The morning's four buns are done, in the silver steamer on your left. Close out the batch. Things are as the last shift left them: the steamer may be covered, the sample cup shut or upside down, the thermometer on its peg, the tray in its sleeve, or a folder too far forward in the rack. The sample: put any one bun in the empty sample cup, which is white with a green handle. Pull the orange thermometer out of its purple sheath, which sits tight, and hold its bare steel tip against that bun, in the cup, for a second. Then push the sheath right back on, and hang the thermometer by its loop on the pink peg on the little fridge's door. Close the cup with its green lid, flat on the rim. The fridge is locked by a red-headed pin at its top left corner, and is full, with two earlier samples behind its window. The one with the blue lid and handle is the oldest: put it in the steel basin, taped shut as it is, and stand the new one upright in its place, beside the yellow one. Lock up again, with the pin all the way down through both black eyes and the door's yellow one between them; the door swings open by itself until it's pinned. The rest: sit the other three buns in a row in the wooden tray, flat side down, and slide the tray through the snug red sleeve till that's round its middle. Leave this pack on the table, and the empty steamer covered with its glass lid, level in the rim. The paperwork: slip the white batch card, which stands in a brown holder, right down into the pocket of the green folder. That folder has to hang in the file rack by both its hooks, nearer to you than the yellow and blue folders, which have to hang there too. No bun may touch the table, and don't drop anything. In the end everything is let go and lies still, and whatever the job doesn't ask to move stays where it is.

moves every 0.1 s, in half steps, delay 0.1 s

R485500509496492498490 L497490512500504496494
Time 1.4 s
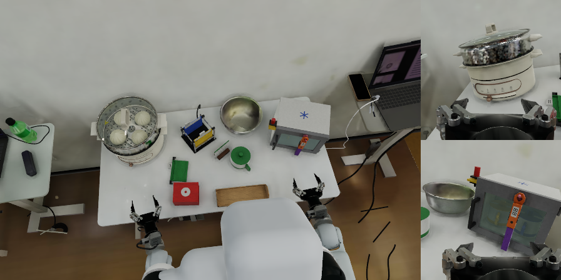C565 R595817353491538592596480517091e606766196 L415817329462528588592526531091e444768175

R470500515492484495490 L494480523501506492494
R438494536485466492482 L483452551501512486482
R412492552477452488488 L479434572502520480485e422506534
R401480569478442484492 L469414589504522482490e408510551
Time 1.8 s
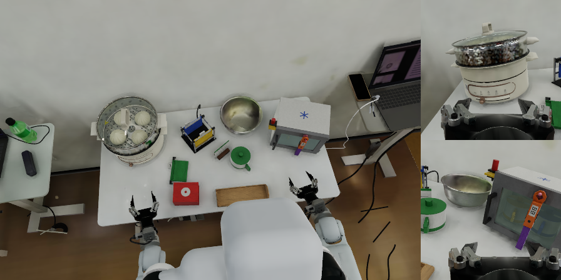C565 R587820355478548585592480535075e614766204 L415814336472533590596516524078e437768178

R394480572476438483500 L467418593502522482500
R400484572476438483500 L466420597497522486500
R404480575476440482500 L462428599493520491500
R408482577476442482500 L462430601490518497500
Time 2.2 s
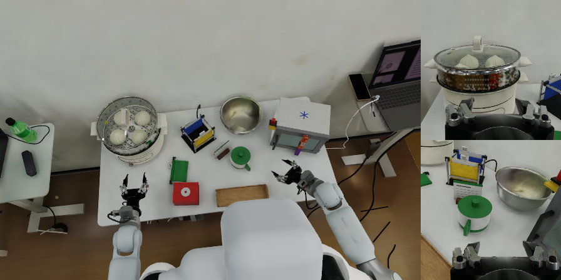C565 R565820364451567556566486574071e633764238 L410800354492538592600503507072e419771192

R407476583478442482500e499468733 L460434603490516499500
R409478583478442484487e459476727 L459436605488510501500
R403476585476442483487e423478728 L461442605484504502500e399452629
R418474574483456488483e422478681 L465444607484498502500e410442634
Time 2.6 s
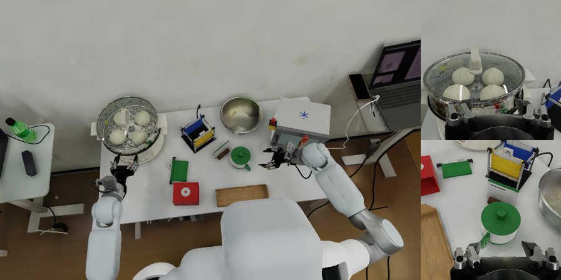C565 R549820373444580521531497595064e634760277 L403788374502548588600501497072e401769216

R434472560490470495490 L461454607483496504500
R467482533496486498494 L467462605484490500485
R487494513 L460466603484484498485e439392625
R496500504 L470476575490488501484
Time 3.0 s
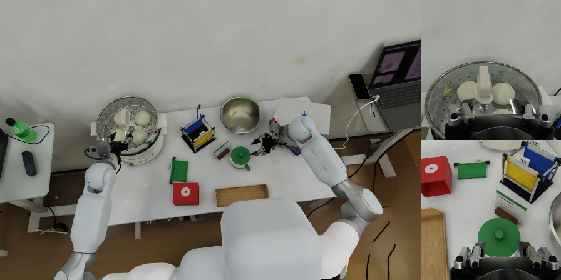C565 R540816382445583505514503599051e623757299 L397780395498558581600500502064e386755241

Re508486505 L475482550494492503492
Re510484503 L494494523e491474529
R506500503 L495496508
L496498502
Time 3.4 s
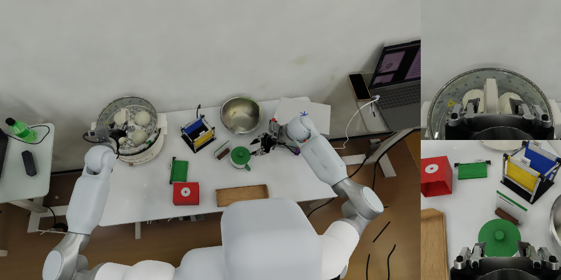C565 R539816382445583505513503599051e624755300 L394778404494562578600501507053e382746253

hold
hold
hold
hold
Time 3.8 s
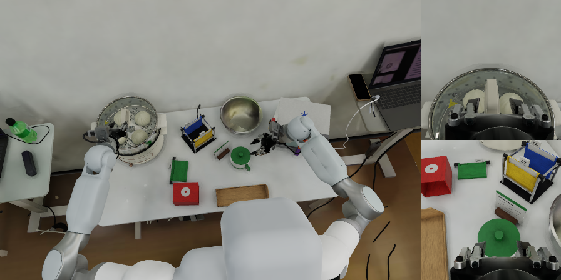C565 R540816382445583505514503599051e624755300 L394777404494562578600501507053e382745253

hold
L497508510500498498500
L496516522
L500530542500494498500
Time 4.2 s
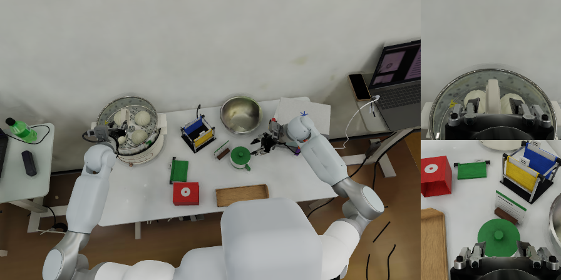C565 R540816382445583505514503599051e624755300 L393778405493562578600501508053e382746255

L501538554500492498500e513504552
L500540556e511492553
L493538552498496500500
L496528542
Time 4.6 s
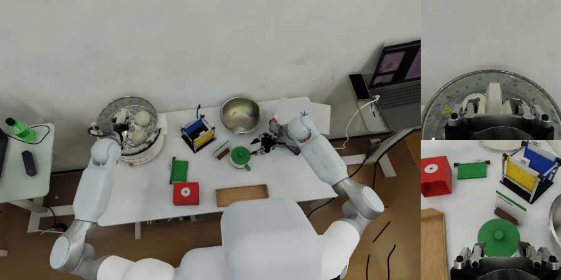C565 R540816382445583505514503599051e624755300 L392785415491562578599500512053e385747263

L501522528
L499510514e495476514
L503504506e487468507
L496500502500500504460
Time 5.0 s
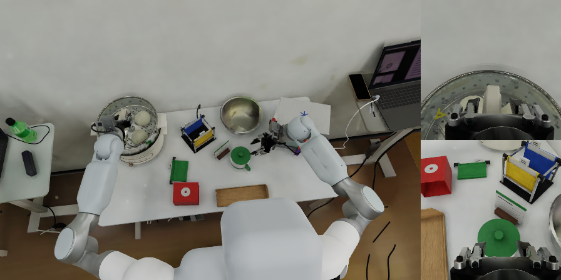C565 R540816382445583505514503599051e624755300 L392789420491562578599498513053e386747268

L498500502500500502460
L502502500500500500460
L502500500500500500477e496488502
L502500500500500500477e496488502
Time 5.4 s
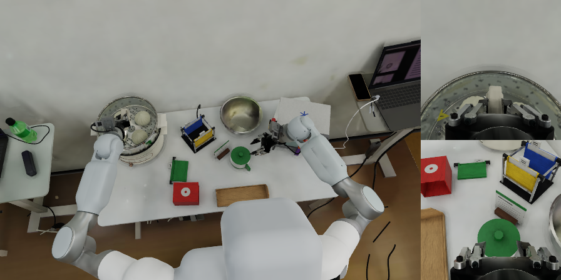C565 R540816382445583505514503599051e624755300 L391789420490562578599500513023e386744269

L502500500500500500477
hold
hold
hold
hold
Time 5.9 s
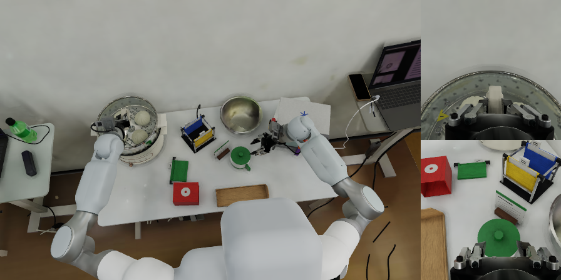C565 R540816382445583505514503599051e624755300 L391789420490562578599500514023e385743269

L502494502
L500488502
L498480504
L495470506e491472505
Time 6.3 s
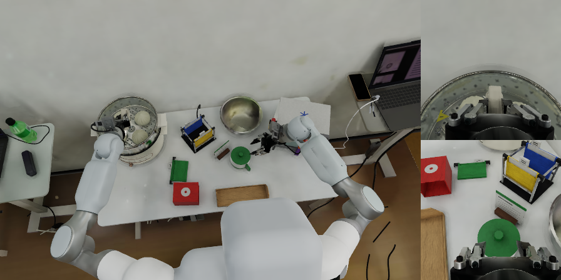C565 R540816382445583505514503599051e624755300 L392789420490563577599500513023e385742269

L495444508e487462505
L493418507
L494410481506494501490
L493418453506488501490
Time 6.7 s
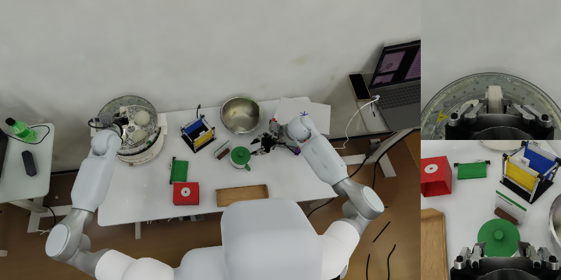C565 R540816382445583505514503599051e624755300 L391781419490564576599499514023e383737268

L492448419506486503490
L498474397504484502490e466456414
L497488385502482502490e469448408
L499488385504484502490
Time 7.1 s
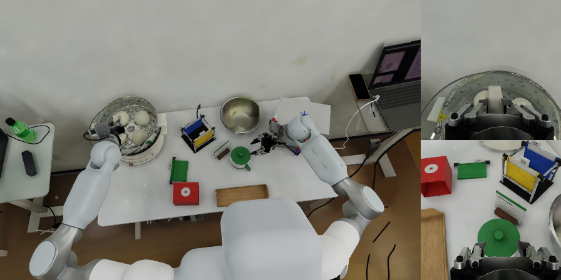C565 R540816382445583505514503599051e624755300 L389775401480563575596499527023e378731255

L501488388504484502490
L499488387502482502490
L499488387504482502490
L497490385504482502490
